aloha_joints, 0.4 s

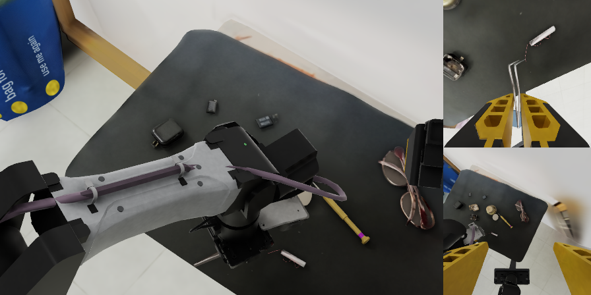R joints -12 77 97 -83 -5 -11, 277 -274 310, 47 -1 -88, 0 -100 1, 94. L joints -48 110 81 -61 1 8, 238 -32 63, -1 0 -100, -83 -56 1, 8. Camera -20 -50 819, 48 7 -88, 14 -99 0
[-0.834, 1.928, 1.416, -1.070, 0.011, 0.143, 0.09, -0.210, 1.339, 1.696, -1.447, -0.083, -0.193, 1.00]

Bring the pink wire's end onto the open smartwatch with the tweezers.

[-0.873, 1.941, 1.422, -1.061, 0.005, 0.105, 0.08, -0.210, 1.339, 1.696, -1.447, -0.083, -0.193, 1.00]
